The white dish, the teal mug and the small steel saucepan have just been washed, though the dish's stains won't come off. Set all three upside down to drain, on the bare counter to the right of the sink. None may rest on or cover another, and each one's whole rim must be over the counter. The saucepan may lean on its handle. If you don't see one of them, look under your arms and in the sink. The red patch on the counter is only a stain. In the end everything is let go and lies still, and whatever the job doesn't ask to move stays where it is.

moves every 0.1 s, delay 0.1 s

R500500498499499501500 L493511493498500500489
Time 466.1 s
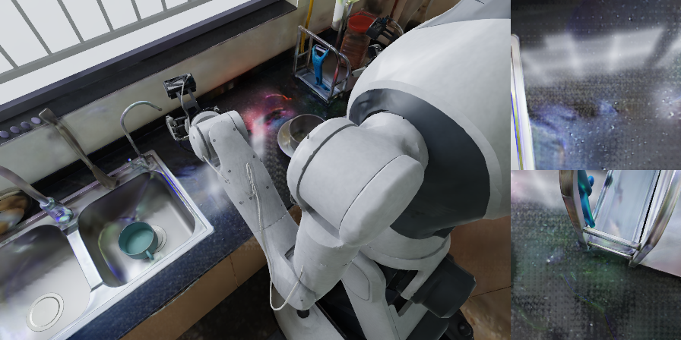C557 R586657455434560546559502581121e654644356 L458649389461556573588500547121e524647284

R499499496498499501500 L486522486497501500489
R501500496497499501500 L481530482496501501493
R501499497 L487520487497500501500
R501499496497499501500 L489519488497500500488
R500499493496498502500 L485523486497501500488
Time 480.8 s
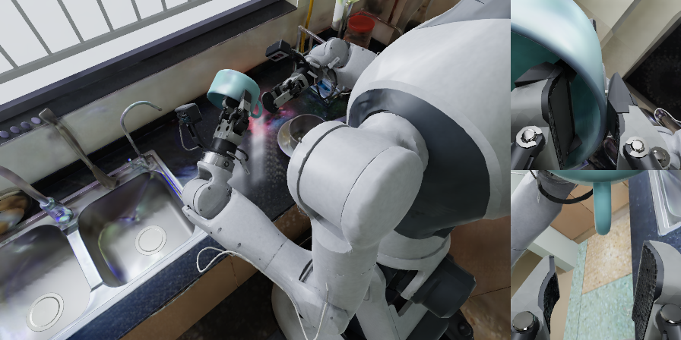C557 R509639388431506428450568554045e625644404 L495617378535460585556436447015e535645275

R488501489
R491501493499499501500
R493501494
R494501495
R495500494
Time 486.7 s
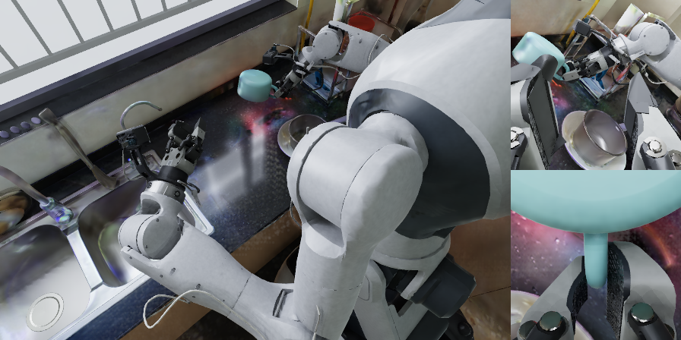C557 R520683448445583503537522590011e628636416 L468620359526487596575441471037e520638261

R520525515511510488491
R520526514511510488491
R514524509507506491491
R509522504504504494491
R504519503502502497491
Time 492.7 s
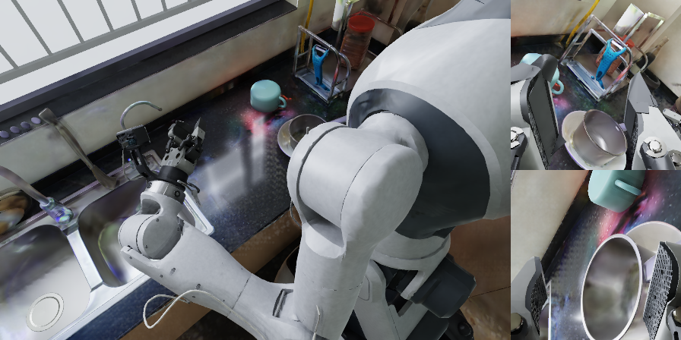C557 R579664413437516576547586520060e671609324 L468620359526487596575441471037e520638261

hold
hold
hold
R499514499498501507494
R499528499497502513494
R498537501496502514495
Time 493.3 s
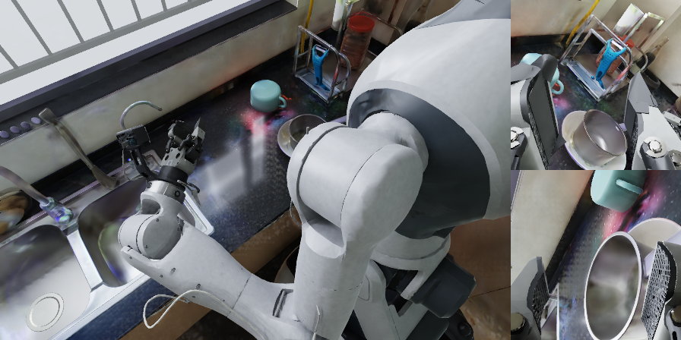C557 R579667412438513577540590517056e670611325 L468620359526487596575441471037e520638261

R496536503495502514500
R491531510493501513500
R486527516492501511500
R484515519496500507492
R484506517499500503492
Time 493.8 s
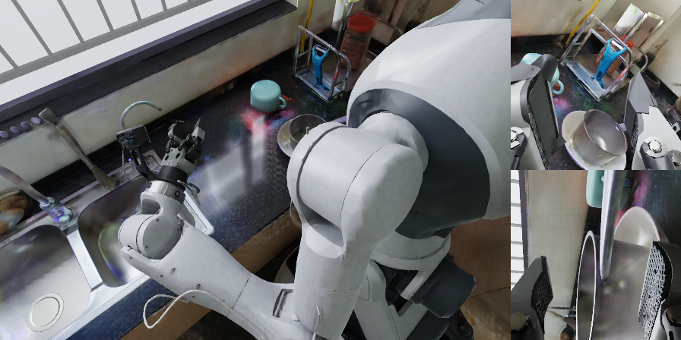C557 R575683416438508578518598505050e664625331 L468620359526487596575441471037e520638261

R485501517500500501490e488513505
R485499516500499501494
R492498511501500501460
R497499505501500500460
R500500502500500500473
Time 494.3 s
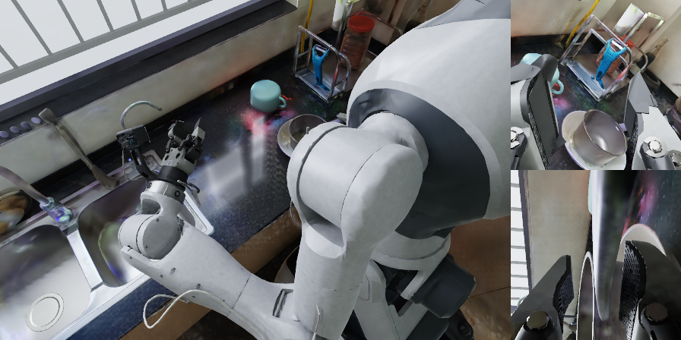C557 R570684422437507578517598505018e660631334 L468620359526487596575441471037e520638261

R500499502500500500493
R500498501500500500493
R499498501501500500493
R499484502
R499470502
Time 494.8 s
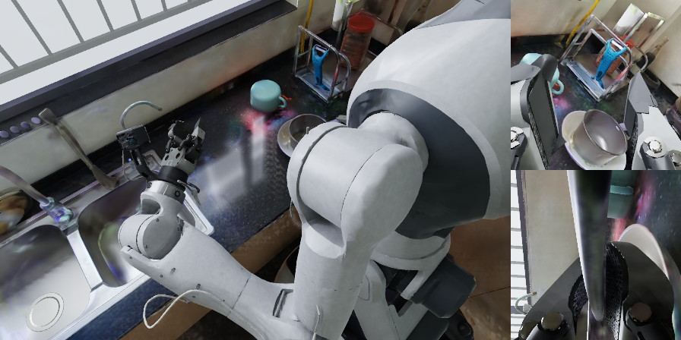C557 R570683422438508578518598505009e660630334 L468620359526487596575441471037e520638261

R495455505504498501493
R493450508506496501493
R495467506505497501493
R499487502e500498497
Re497499496
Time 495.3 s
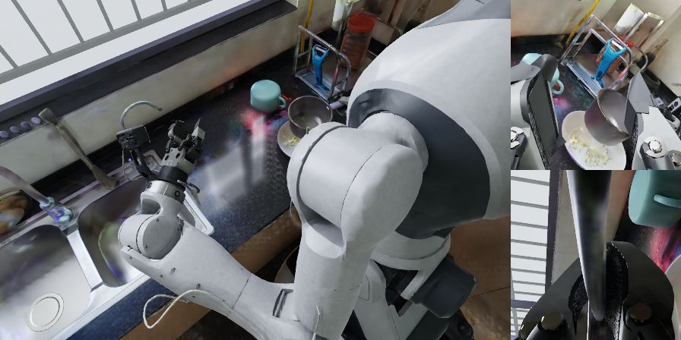C557 R568666425435503576517598511009e664627333 L468620359526487596575441471037e520638261

hold
hold
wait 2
R485494501503497496493
R471488502506493491493
R468484503506493492493
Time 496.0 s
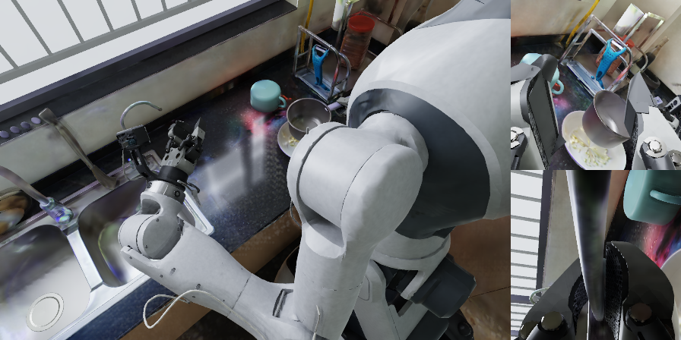C557 R565666425433505574522596514009e663628333 L468620359526487596575441471037e520638261

R469483504507493493493
R466484503507492492493
R469484504507492492493
R469483504507492492493
R467484504508492491493
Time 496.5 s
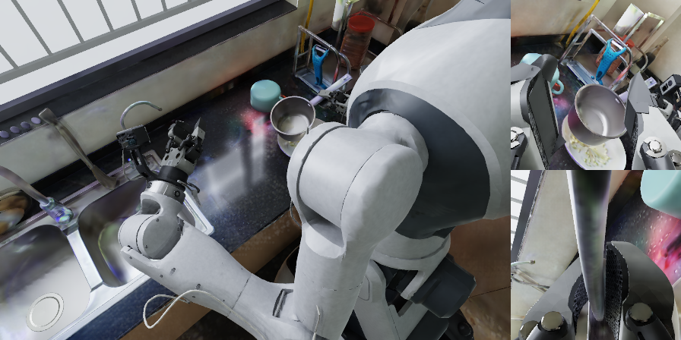C557 R550660426424509565535589528009e659634340 L468620359526487596575441471037e520638261

R468483503507493493493
R468483503508493492493e483517518
R466483503510493491493
R474485504508495494493
R473486502509495493493
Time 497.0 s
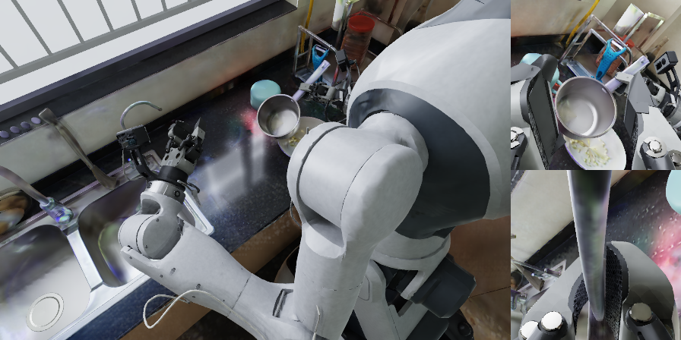C557 R534654427419515556545578545009e652643350 L468620359526487596575441471037e520638261

R469488501513494490493
R467486500516494490493
R469488501517495490493
R470489500517495491493
R471489500517495491493
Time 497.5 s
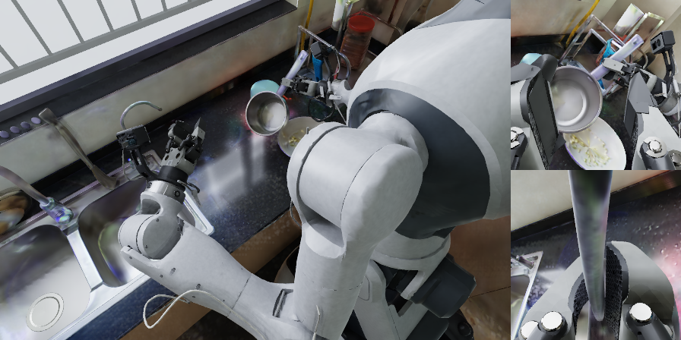C557 R518648428416516552553552568009e643649364 L468620359526487596575441471037e520638261

R472490499517496490493
R472490499518496490493
R472492499518496491493
R474493499517496491493
R475496498517496490493
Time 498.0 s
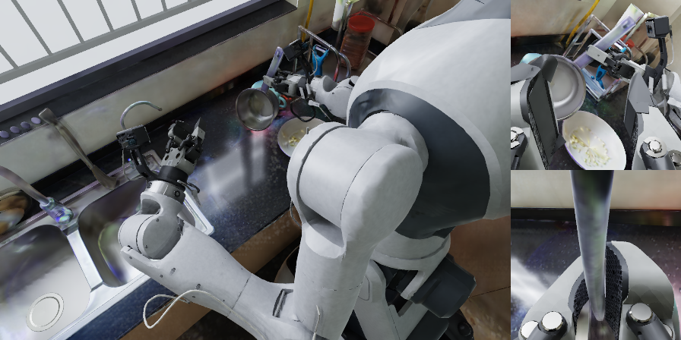C557 R506645427416516551554522582009e635651376 L468620359526487596575441471037e520638261

R477497498518496491493
R479500497518496491493e483499514
R481502495518496490493e484499512
R482504493517497490493
R483505492517497491493
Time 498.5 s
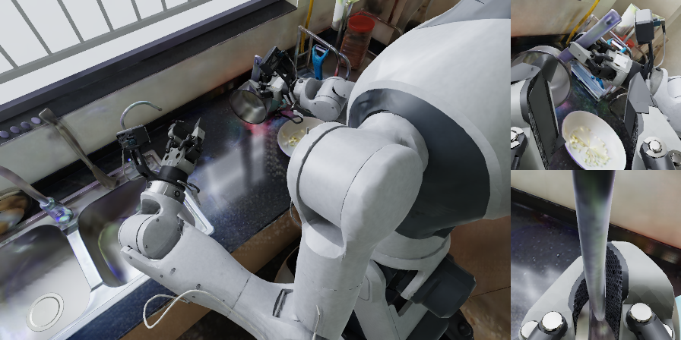C557 R496646425415517550548485586009e627651384 L468620359526487596575441471037e520638261

R485508492517496491493
R486510491517496491493
R487512492518497491493
R487515491518497491493
R485516490517496491493
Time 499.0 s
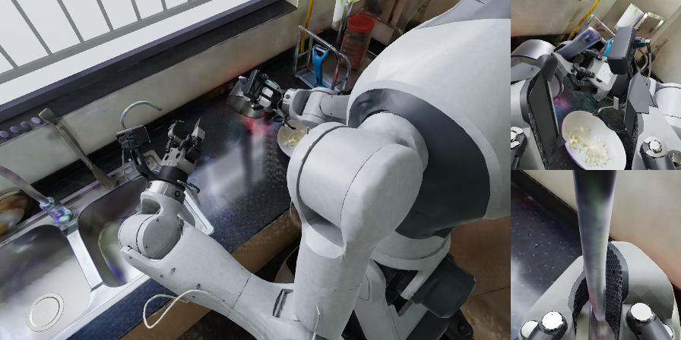C557 R489652420415516550537451579009e621649390 L468620359526487596575441471037e520638261

R485518490517496491493
R485519491518497491493
R484522490518497491493
R483524489517496491493
R483526489517496491493
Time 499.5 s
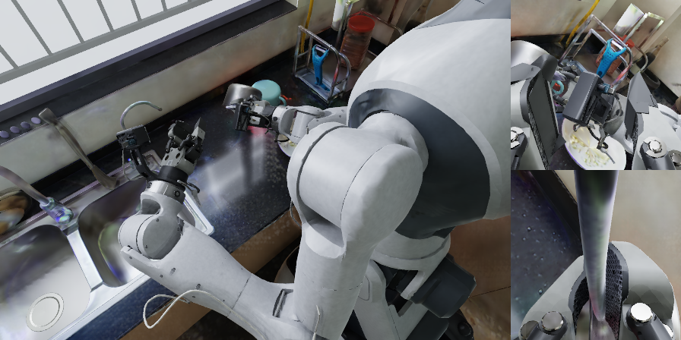C557 R481663414414516549520424561009e614648392 L468620359526487596575441471037e520638261

R483527490518496491493
R483527490518496491493
R483527490518497491493
R482527490518497491493
R486524492513497494493
